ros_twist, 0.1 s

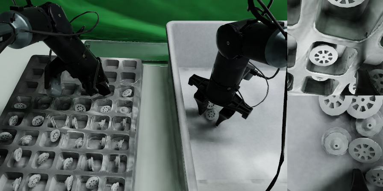R 400 -124 26, 1 2 -100, -66 -75 -2, 40. L 468 137 44, 12 -39 -91, 96 26 2, 27. Camera 29 33 509, 66 1 -75, 2 -100 1

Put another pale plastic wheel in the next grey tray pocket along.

right_twist: {linear: {x: 0.009, y: -0.008, z: -0.002}, angular: {x: -0.02, y: -0.01, z: -0.04}}
right_gripper: {position: 0.035}
left_twist: {linear: {x: 0.000, y: 0.000, z: 0.000}, angular: {x: 0.01, y: 0.03, z: 0.00}}
left_gripper: {position: 0.008}
